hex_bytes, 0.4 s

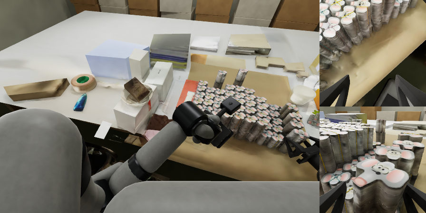R 550 560 358, -25 5 97, 97 0 25, 73. L 202 459 321, 57 74 36, 54 0 -84, 62. Base. Camera 645, 0 72 69, 100 1 0

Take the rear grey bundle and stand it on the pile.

81F7EF82480B8077FE2418008008008008008004CF800800800
